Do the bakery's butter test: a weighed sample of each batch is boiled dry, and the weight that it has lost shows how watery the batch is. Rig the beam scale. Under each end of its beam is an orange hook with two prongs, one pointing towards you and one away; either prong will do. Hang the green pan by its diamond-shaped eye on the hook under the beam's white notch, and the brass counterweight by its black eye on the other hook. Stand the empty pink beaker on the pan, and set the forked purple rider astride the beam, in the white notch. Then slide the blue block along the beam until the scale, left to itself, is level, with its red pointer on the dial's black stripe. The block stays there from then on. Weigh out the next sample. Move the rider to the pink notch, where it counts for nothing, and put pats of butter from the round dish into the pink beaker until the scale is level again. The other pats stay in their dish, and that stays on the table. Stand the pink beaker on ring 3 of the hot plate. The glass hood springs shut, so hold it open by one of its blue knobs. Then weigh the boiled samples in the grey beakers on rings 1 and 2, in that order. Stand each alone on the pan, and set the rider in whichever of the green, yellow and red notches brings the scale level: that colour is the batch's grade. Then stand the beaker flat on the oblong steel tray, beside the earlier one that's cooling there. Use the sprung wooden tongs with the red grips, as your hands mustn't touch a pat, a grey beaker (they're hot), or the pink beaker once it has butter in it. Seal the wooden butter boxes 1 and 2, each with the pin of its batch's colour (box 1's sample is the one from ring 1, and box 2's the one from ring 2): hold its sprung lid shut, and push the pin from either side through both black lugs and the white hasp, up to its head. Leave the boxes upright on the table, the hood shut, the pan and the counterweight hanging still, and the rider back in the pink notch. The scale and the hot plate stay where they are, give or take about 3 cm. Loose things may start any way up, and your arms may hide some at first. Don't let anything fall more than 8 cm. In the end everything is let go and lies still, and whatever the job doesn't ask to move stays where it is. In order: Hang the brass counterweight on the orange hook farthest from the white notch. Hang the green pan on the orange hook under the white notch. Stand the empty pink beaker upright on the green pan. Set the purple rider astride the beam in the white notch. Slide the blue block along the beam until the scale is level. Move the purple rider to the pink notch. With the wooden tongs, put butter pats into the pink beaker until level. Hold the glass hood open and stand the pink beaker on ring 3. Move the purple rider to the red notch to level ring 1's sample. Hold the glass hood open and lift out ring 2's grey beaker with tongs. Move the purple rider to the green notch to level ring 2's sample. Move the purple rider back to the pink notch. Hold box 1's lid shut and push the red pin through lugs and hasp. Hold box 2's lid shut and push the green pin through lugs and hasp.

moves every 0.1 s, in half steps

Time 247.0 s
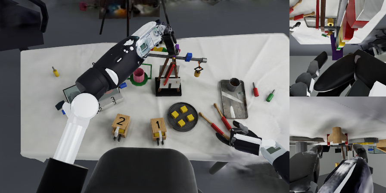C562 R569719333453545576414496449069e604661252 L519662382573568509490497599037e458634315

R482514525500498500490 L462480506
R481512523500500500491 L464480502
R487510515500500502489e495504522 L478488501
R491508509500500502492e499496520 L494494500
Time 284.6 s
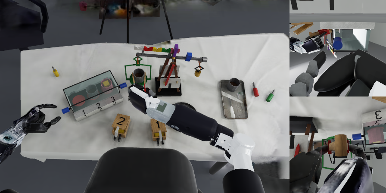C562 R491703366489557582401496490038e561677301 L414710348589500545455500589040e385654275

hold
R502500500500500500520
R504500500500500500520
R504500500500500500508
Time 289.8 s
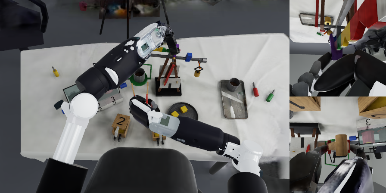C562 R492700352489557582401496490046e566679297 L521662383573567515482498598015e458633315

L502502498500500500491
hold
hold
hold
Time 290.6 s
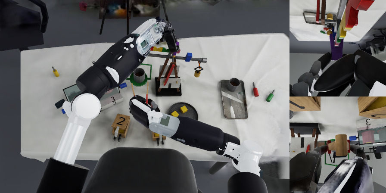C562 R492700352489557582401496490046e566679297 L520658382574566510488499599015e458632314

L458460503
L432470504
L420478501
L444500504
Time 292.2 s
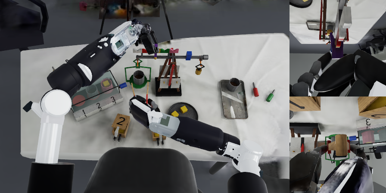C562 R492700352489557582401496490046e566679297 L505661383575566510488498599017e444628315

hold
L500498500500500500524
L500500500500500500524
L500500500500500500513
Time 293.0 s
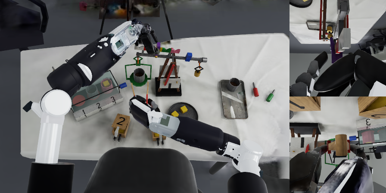C562 R492700352489557582401496490046e566679297 L505661383575566510488498599036e444628314

hold
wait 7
L502498500500500500494
L506496500500500500494
L506496500500500500478
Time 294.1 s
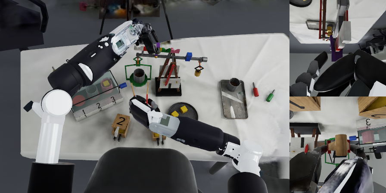C562 R492700352489557582401496490046e566679297 L506661383575566510488498599031e444628314

L502498498500500500480
L500500498500500500494
hold
hold
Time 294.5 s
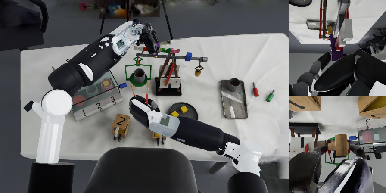C562 R492700352489557582401496490046e566679297 L506661382575566510488498599016e444628314

hold
L500498500500500500486
L500498500500500500486
L500500500500500500492
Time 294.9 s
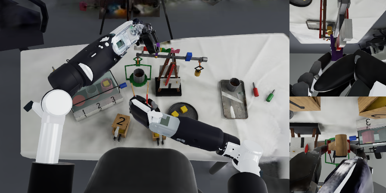C562 R492700352489557582401496490046e566679297 L506660382575566510488498599015e444628314

L500500500500500500492
L500500500500500500492
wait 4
L502484500499498490492
L502466500499498480492
L484460501501498484492
L468460502501500492492
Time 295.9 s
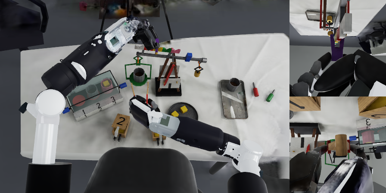C562 R492700352489557582401496490046e566679297 L504654382580558511487499599015e441627314

L464480502
L466506500
L480526499
L492530503
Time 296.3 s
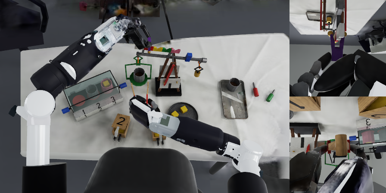C562 R492700352489557582401496490046e566679297 L499654383581557511487499599015e436626313

L498530500
L498528500
L494526498
L490524501
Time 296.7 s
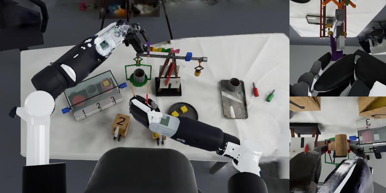C562 R492700352489557582401496490046e566679297 L498660383581558511487499599015e435628314

L492518501
L494512500
L498506500500500500514
L500504500500500500513
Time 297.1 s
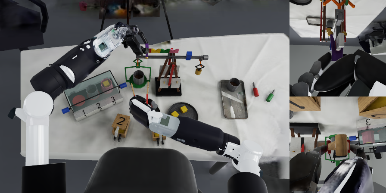C562 R492700352489557582401496490046e566679297 L497662383581557511487499599015e434629314

L500504500500500500507
hold
Le504492498
Le504492498
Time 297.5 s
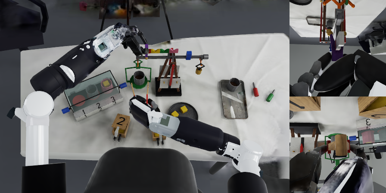C562 R492700352489557582401496490046e566679297 L497662383581557511487499599016e434629314

L502498500500500502525
L500500500500500500525
L500500500500500500513
L500498500500500500505
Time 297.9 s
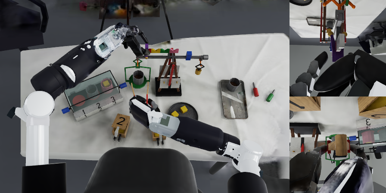C562 R492700352489557582401496490046e566679297 L497662383581558511487499599036e434629314

hold
hold
hold
hold
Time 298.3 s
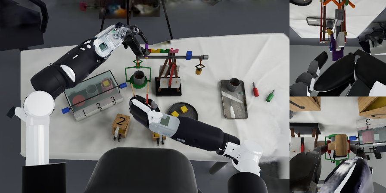C562 R492700352489557582401496490046e566679297 L497662383581558511487499599036e434628313

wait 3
L484496501
L470492502
L460488503
L462488502
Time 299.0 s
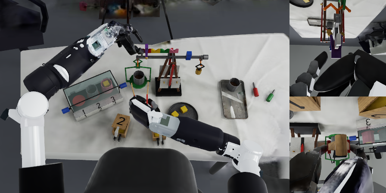C562 R492700352489557582401496490046e566679297 L493661383581558511487499599036e432627312

R500504506488498499500 L476492502
R501506512474498498500 L492498501
R500502526480498499500
R496502534488498501500
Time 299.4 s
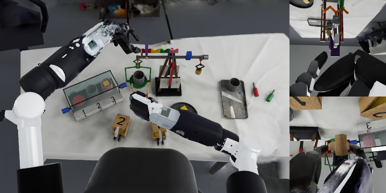C562 R492702355489567574401495489046e565678299 L490660383581558511487499599036e430627312

R496504536
R494504534
R496502530
R496500528
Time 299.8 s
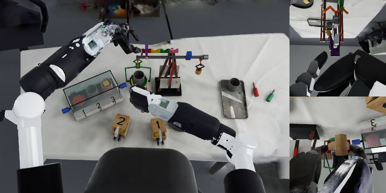C562 R492703362489569571401495489046e562676301 L490660383581558511487499599036e430627312

R496500528
R496500526
R497498516502500500491
R497498508502500500491
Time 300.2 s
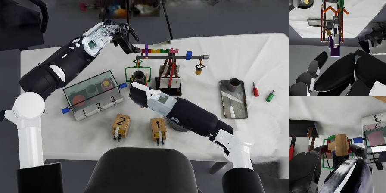C562 R491703366489569572401495489046e560675303 L490660383581558511487499599036e430627312

R494498502500500500474
R494498500500500500476
R496498500500500500468
R498500500500500500468
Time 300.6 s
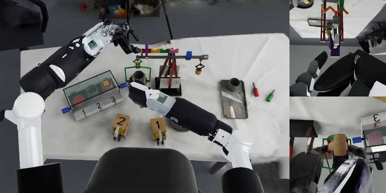C562 R491703366489569572401495489037e559675303 L490660383581558511487499599036e429627312

R500500500500500500468
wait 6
R500482500 L475498490502498494500
R500464500 L453494479503494490500
R499460490 L420502467505490482500
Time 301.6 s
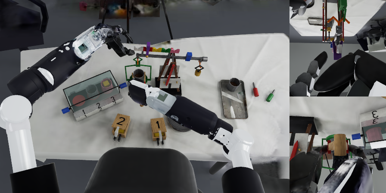C562 R491699366489569572401495489037e560674303 L483659380584553514485498599036e421627308

R501466478 L401514456505488478500
R503482458 L389532453504486476505
R508494441 L389540451506486476505
R527502426500502500490 L391554453505486478506
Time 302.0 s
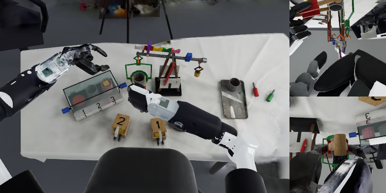C562 R492695356489568572401495489037e564675300 L462666370590537524476496597038e401631295

R543506417500504500490 L395560455505486478505e427542428
R580510431498510500490 L399570456503486478505e442542434
R609512451498514500490 L401578458503486480505
R629512474498518500490 L407586460503486482505
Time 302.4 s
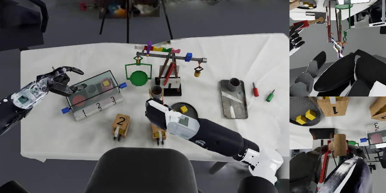C562 R509696344494568573400495496037e579677289 L442679361592521533468496594040e389638283

R631512486498520500490 L409592460503488482500
R634510495498520498490 L413596461501488484500
R634510499498518498490 L415598463501486484500
R632510504500518498490 L422600465501488484500
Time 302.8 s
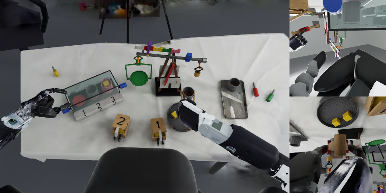C562 R535697344503569573401494509037e595670274 L425697354591507540460498592041e387644279

R631510506500518498490 L428600467501490486500
R633510512498520498490 L444584474499492490500
R633510514498520498490 L461568480500494494500e502550500
R629510514498518498490 L481536489e500532496
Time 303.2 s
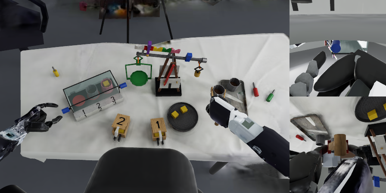C562 R558698346511569572402494520037e602662264 L415711349590500544456499590041e387652280

R625510514498518498490 L494516494
R599506514500514498490
R573506511500510500490
R539504508
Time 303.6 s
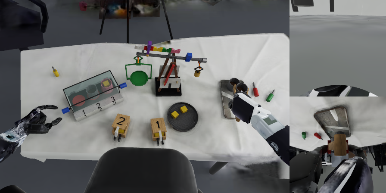C562 R579699349518569570405495530037e604657260 L414713348590500545455500590041e387654279

R512502501
hold
hold
R500516498 L510500507
R498530498 L523500513
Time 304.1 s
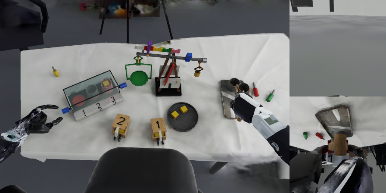C562 R580701350519569570405495530037e604657260 L415713349589500545455500589041e387654280

R496540496 L531498516
R496540496500500500490 L533496514
R498540498 L523496511500502498489
R498540498 L512498507500502498489
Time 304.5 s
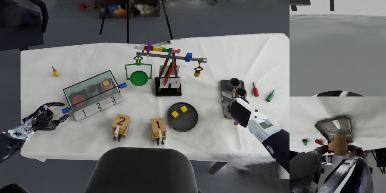C562 R580709349519568570405495531037e603661260 L420713351590500544456500590039e388654282

R498530498 L504500504500500500477
R500522498 L502498502500498500480
R500510498 L502498502500500500481
R500506498 L500498502500500500488
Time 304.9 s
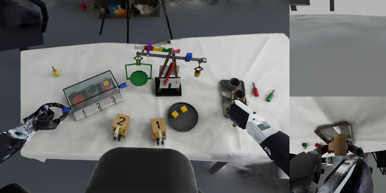C562 R580712349519569570405495531037e602663260 L421713352590500544456500590016e388655282

L500498502500500500491
L500498502500500500491
L500498502500500500491
R498502498500500500507
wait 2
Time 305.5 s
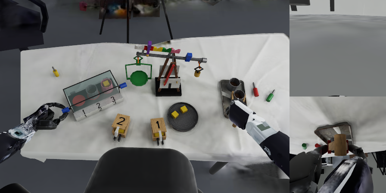C562 R580712349519569570405495531037e602663260 L421713352590500544456500590016e388655282

hold
hold
R502500500500500500520
R504500498500500500520
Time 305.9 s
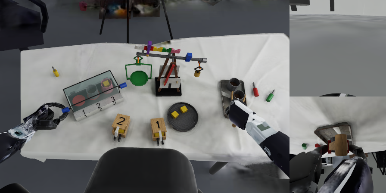C562 R580712349519569570405495531041e602663260 L421713352590500544456500590016e388655282

R504500498500500500508
hold
hold
hold
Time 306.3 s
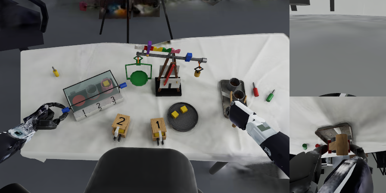C562 R580712349519569570405495531045e603662260 L421713352590500544456500590016e388654282

R500478502 L497482508
R500458500 L493466514
R494444498502498500500 L489458523
R484442495 L486458527
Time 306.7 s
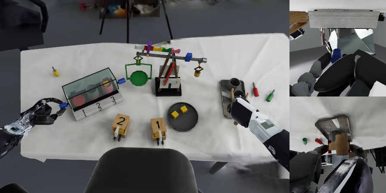C562 R579704348518569570405494530045e604659259 L419707355590500544456501590016e388652282

R445456481500492506500 L484462535
R408472470499486510500 L482466539
R390484467497482510500 L481474541
R382486469497480510500 L479480543
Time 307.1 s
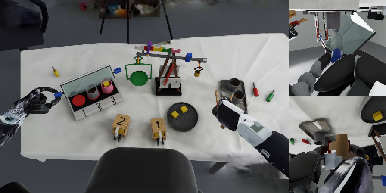C562 R560699342507571571403489521045e603659260 L415701363590500544456501590016e389652284

R378484476499478510500 L479488541
R374486478501476510500 L481494541
R373490482501474508500 L488498525
R373490486500474506500 L497498508
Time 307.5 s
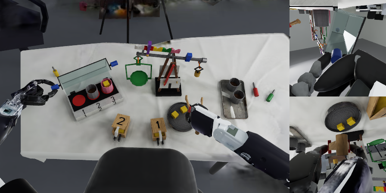C562 R538697338493571570402484507045e600666267 L412700369590500544456500590016e392654288

R371492492500472504500
R371494496502470504500
R372496500504470502500
R372498502504470500500
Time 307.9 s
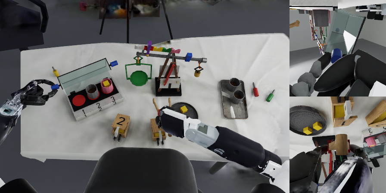C562 R513697337478571567403482487045e588675281 L412700369590500544456500590015e392654288

R372502508504468498500
R372504510506468496500
R373506514508466495500
R373508516508466494500
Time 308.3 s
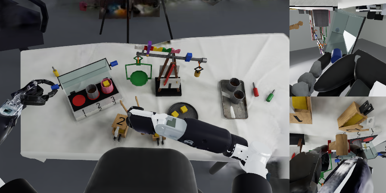C562 R487699339464569563408485464045e571678295 L412700369590500544456500590015e392654288

R379512522507470492500
R381512522509470491500
R407510520509476491500
R429506517508482494500
